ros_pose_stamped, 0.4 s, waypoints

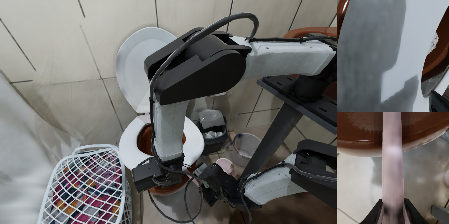R -213 256 394, -12 54 -83, 97 23 1, 20. L -320 345 524, 15 47 -87, 23 84 49, 70. Camera -438 69 1122, 30 62 -72, 88 -48 -4
right_pose: {position: {x: -0.2127, y: 0.2555, z: 0.3937}, orientation: {x: -0.593, y: -0.751, z: -0.185, w: 0.223}}
right_gripper: {position: 0.0195}
left_pose: {position: {x: -0.3198, y: 0.3446, z: 0.5237}, orientation: {x: 0.131, y: 0.958, z: 0.251, w: 0.044}}
left_gripper: {position: 0.0704}

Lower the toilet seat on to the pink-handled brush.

right_pose: {position: {x: -0.2127, y: 0.2555, z: 0.3937}, orientation: {x: -0.593, y: -0.751, z: -0.184, w: 0.223}}
right_gripper: {position: 0.0000}
left_pose: {position: {x: -0.3251, y: 0.3394, z: 0.4614}, orientation: {x: 0.155, y: 0.941, z: 0.297, w: 0.048}}
left_gripper: {position: 0.0711}
